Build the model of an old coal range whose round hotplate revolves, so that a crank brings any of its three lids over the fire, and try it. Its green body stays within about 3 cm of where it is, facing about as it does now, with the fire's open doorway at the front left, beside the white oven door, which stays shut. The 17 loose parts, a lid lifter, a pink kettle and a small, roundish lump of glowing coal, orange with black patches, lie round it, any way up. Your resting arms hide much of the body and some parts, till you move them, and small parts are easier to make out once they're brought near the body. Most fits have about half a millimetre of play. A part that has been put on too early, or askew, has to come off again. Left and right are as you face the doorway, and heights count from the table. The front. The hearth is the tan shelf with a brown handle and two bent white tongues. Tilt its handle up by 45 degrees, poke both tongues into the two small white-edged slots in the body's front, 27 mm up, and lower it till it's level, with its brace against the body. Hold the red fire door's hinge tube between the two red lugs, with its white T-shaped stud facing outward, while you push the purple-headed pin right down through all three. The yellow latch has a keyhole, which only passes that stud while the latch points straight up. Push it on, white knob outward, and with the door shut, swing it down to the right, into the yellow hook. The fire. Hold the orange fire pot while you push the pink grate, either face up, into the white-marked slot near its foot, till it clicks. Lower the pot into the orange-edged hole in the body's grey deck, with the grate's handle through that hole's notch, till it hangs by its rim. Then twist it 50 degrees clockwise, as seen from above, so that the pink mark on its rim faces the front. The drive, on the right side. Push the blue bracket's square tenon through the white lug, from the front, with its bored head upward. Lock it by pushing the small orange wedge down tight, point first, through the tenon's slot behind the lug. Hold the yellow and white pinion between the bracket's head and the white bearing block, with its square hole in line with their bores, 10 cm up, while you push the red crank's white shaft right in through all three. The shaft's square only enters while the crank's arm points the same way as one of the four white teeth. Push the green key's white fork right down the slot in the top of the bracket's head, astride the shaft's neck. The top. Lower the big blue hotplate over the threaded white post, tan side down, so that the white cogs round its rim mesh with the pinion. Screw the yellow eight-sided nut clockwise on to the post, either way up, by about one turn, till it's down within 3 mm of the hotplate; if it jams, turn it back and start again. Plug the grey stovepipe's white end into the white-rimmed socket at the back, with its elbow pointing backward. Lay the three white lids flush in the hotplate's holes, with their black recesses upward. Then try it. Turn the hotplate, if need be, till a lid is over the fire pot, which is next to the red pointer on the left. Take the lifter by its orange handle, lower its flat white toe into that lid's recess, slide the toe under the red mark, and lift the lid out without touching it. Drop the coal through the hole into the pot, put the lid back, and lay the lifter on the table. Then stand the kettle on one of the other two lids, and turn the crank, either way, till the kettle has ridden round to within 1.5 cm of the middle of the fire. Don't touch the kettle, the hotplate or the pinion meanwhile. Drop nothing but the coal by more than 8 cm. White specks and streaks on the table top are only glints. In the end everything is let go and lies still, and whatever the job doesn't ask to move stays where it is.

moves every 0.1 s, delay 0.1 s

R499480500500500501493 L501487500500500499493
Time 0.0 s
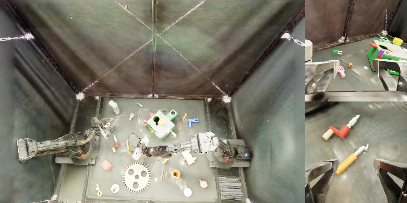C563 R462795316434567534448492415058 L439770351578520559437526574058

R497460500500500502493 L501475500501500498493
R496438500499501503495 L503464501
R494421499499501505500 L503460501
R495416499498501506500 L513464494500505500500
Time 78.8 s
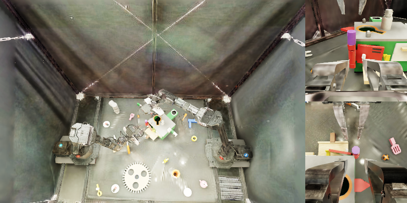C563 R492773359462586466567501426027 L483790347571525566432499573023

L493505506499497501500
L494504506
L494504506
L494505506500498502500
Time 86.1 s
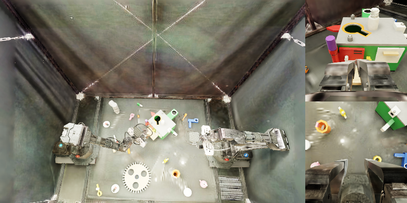C563 R562744306471596501497501400027 L491787341564542564430499572000

L498501495
L499500497
hold
hold
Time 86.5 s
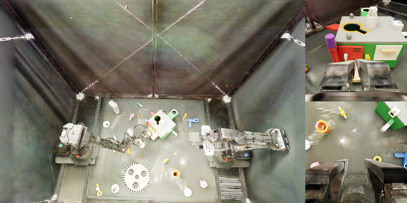C563 R562744306471596501497501400027 L490787340565542563431498572000

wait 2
L490500489500509503532
L481500477500518507532
L471502464500528511523
L465505455501534513505
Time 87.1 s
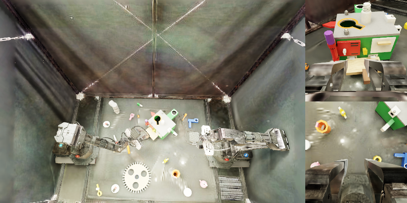C563 R562744306471596501497501400027 L485787335571546554441495581030

L461507451502537514500
L460509450503538514500
L459510450505538514500
L459510451507538513500
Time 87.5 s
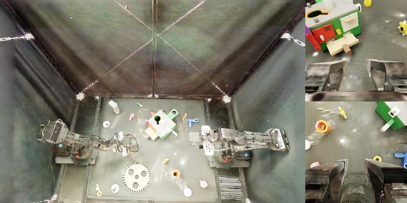C563 R562744306471596501497501400027 L472788318580556521483487598033

L459510451509538512500
L460511453510538512500
L461511455512538511500
L462510458513537511500
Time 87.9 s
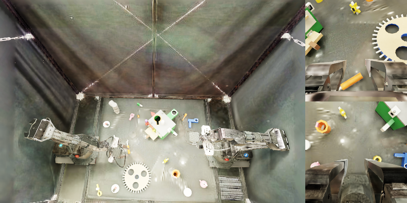C563 R562744306471596501497501400027 L458789301575565492531476592033

L466507460514536509500
L470505461515536508500
L471506464516536508500
L473505465516535508500
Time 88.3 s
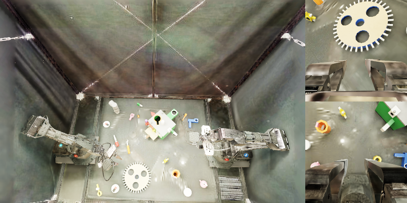C563 R562744306471596501497501400027 L445791287560575473570467563033

L475505467517535508500
L475507468518535509500
L476507470519535508500
L477506471519534507500
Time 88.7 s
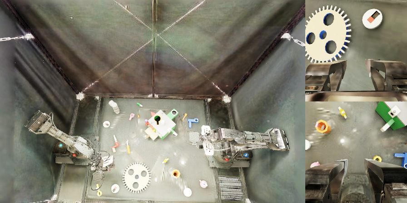C563 R562744306471596501497501400027 L435793276540586468592465519033

L479504471519534505500
L479503472519534504500
L479503472520534503500
L480503472521533502500
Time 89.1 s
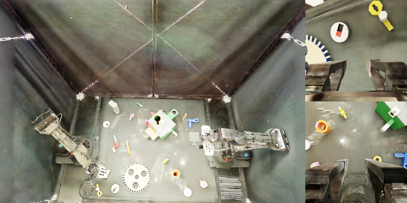C563 R562744306471596501497501400027 L426794266523594476591470471033

L480503472522533501500
L480502472522534499500
L480503473522533498500
L480503472522533496500
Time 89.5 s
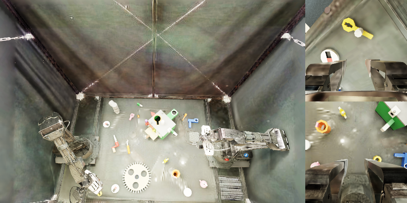C563 R562744306471596501497501400027 L418795257517598493569483430033

L482502476520528495500
L484501480517524495500
L491500487510514497500
L497501493505506499500
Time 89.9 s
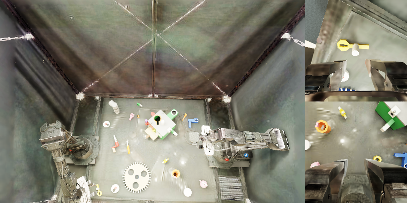C563 R562744306471596501497501400027 L411796250523597508541498409033

L501501497
L501501498
L501501498
L501501497
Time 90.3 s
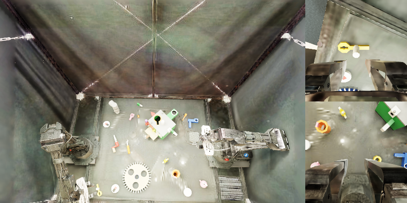C563 R562744306471596501497501400027 L411796249524597509538499408033

L501501498
hold
hold
hold
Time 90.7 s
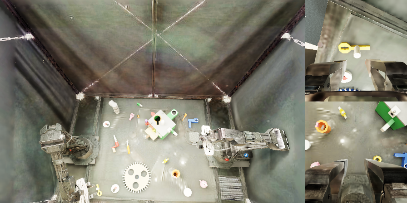C563 R562744306471596501497501400027 L411796249524597510538500407033

L501509503501499500500
L503518506502499500500
L504525507
L505528509
L504521507
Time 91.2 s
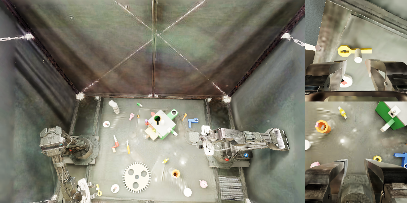C563 R562744306471596501497501400027 L412801249524597511538501407033

L504514504499499500500
L502508504
L500505505
L500503506
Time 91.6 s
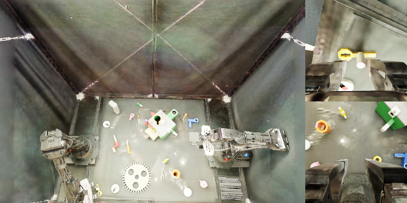C563 R562744306471596501497501400027 L413805248524597509538499407033

L500503507
L500503507
L499503507
L500502505
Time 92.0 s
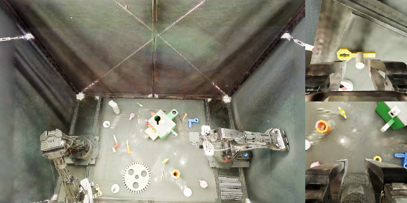C563 R562744306471596501497501400027 L413806249524597509538500407033

L500501503
hold
hold
hold
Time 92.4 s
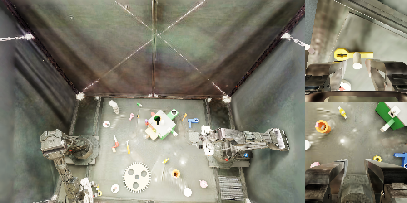C563 R562744306471596501497501400027 L413806250524597510538500408033

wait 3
L500499499500500500468
L500499499500500500468
L500500500500500500482
L500500500500500500488
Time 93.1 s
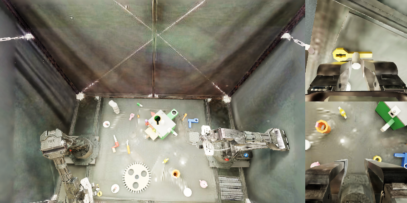C563 R562744306471596501497501400027 L413806250524597510538500408014

L500499499500500500488
L500499499500500500488
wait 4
L500489497499501500490
L501478494497500500490
L505475499494494500490
L509477505491489500490
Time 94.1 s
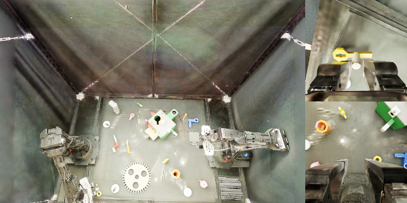C563 R562744306471596501497501400027 L413802250523597509539499408014

L517483508485479499490
L521489511481472499490
L523493512478468500490
L524493513477468500490
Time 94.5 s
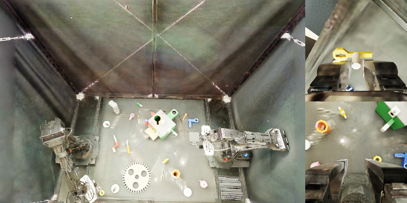C563 R562744306471596501497501400027 L419795252524597496562482424014

L525494513477468499490
L525494513477467499490
L524495514478467499490
L525495515478468500490
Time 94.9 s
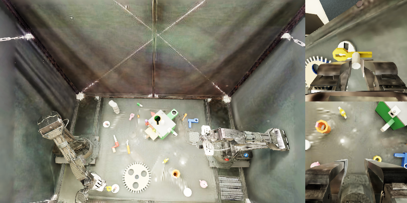C563 R562744306471596501497501400027 L428792256530593479586464463014

L525495516477468499490
L526495517477467499490
L526496518477467500490
L526496519477468500490
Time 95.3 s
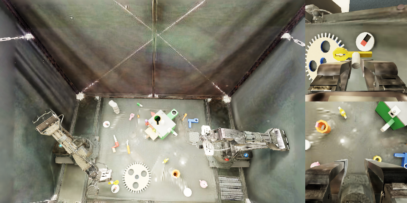C563 R562744306471596501497501400027 L437789262542585467591459511014

L526496520477468499490
L525497521477468499490
L525501523477468500490
L525504525478468501490
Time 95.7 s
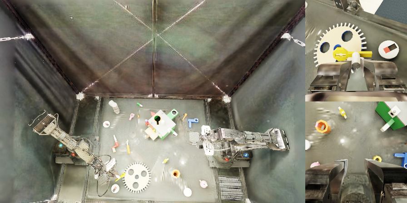C563 R562744306471596501497501400027 L447787268557574464576469557013

L525504526477468501490
L524502527476469500490
L525501529476469499490
L525502530476469498490
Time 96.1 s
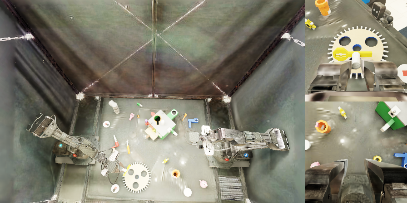C563 R562744306471596501497501400027 L456786277571563468547493588013

L524502532475470497490
L523502533475470497490
L523502536475471496490
L522504537475471496490
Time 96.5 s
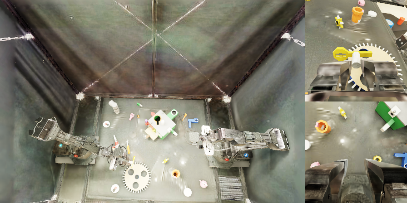C563 R562744306471596501497501400027 L465785288583551479510523597013

L524502539474472493490
L525500539474472492490
L523501542475473490490
L522501542475473489490
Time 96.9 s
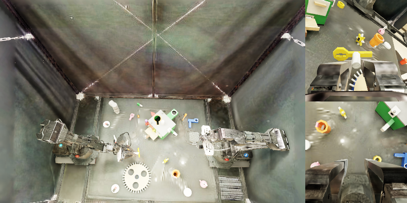C563 R562744306471596501497501400027 L474784302592540495481556581014

L521501546475473487490
L519502547476474486490
L518503550476475483490
L516504551477475481490
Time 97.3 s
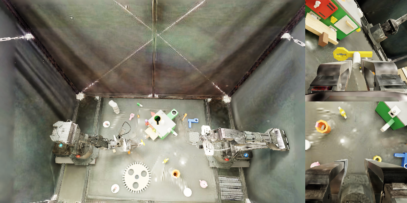C563 R562744306471596501497501400027 L481785317595527515469582547013

L513504553478476478490
L511505553480477477490
L506504549484481478490
L503502543487484479490
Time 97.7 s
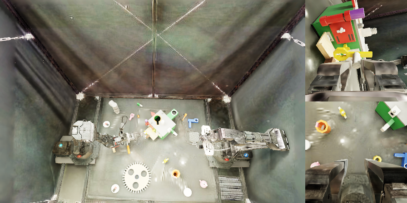C563 R562744306471596501497501400027 L486786336592510537484598512013

L501500526493491487490
L500500511499496495490
L500500502
hold
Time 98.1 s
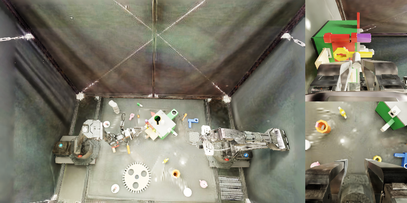C563 R562744306471596501497501400027 L486786344588501547498600501013

hold
hold
hold
hold
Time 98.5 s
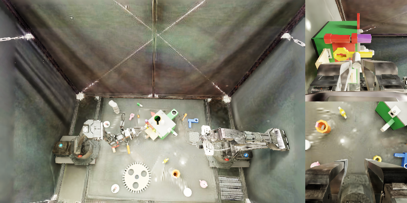C563 R562744306471596501497501400027 L486786345588501547498600502013

hold
hold
L502500500
L503500500500499499490
L503499500
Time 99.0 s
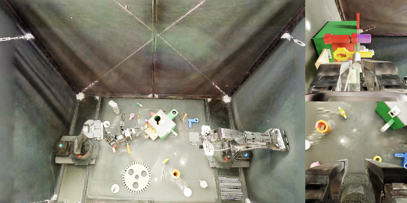C563 R562744306471596501497501400027 L486786345588500547498600502013

L503499499
L503499499
L502499500
L502498501
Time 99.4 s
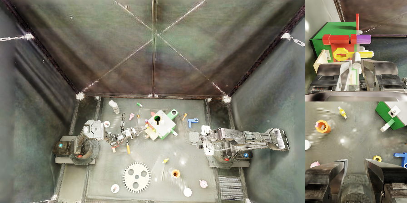C563 R562744306471596501497501400027 L487786345588500548499600502013

L502499500
L503498500
L503497501
L502498501
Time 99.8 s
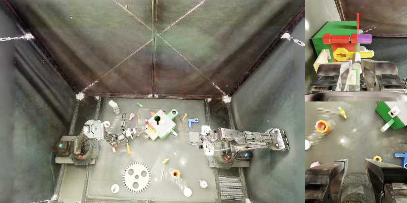C563 R562744306471596501497501400027 L488786345588500548499600502013

L502498502
L502497503
L501498503
L501498503
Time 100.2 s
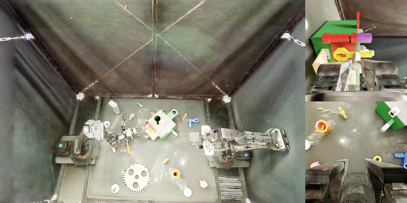C563 R562744306471596501497501400027 L488786345588500547499600502013

L501498503
L501498504
L502498504
L502498502
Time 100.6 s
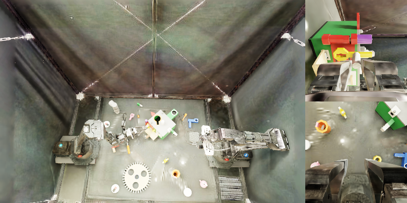C563 R562744306471596501497501400027 L489786346588500547499600502013

L502498503
L502499504
L502499504
L502499504
L501499503
L501500503
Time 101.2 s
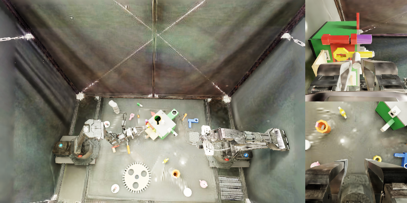C563 R562744306471596501497501400027 L489786346588500547499600502013

L501500503
L501500503
L501499502
hold
hold
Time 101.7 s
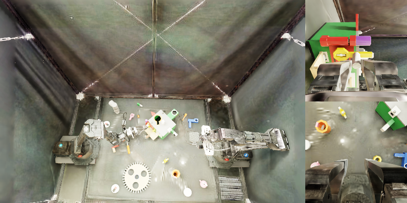C563 R562744306471596501497501400027 L489786347588500548499600502013

hold
L501500501
L503500501
L504500503
L504501504
L503500503
L501499502
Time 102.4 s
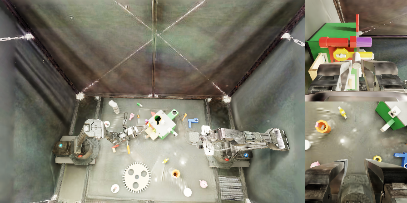C563 R562744306471596501497501400027 L491786348588500548499600502013

hold
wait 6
L503497500507500505490
L506494499513500510490
L508495497519500515490
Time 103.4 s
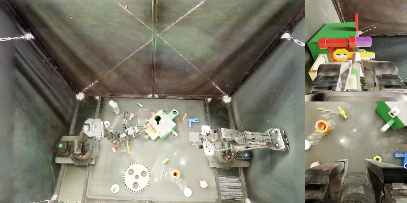C563 R562744306471596501497501400027 L491786348588501547495600507013

L508497496522499518490
L508498495524499520490
L507498495524499521490
L507499496523499521490
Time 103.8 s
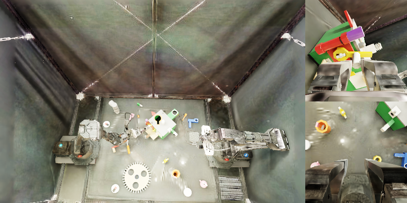C563 R562744306471596501497501400027 L493787346587509549470588536013

L506500496523499520490
L506503497523500521490
L505505497523500521490
L504508498523499522490
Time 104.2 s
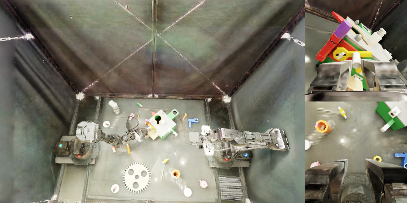C563 R562744306471596501497501400027 L495790344583518553448561560013

L503511498523499522490
L503511498523499522490
L502511499523499522490
L500509500520499519490
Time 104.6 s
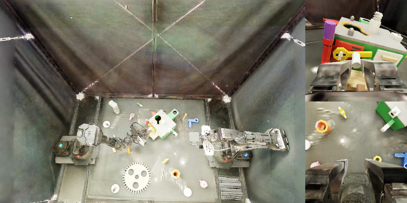C563 R562744306471596501497501400027 L495793344577523560436521574013

L499506500517499516490
L499503500509499508490
L500502499503499503490
L500502499
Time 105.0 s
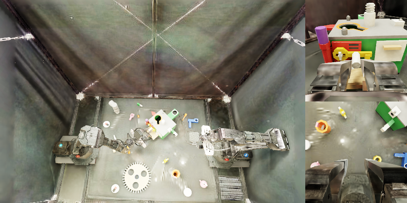C563 R562744306471596501497501400027 L495794344572523565434497575013

L500503500
L500503499
L500503499
L500503500
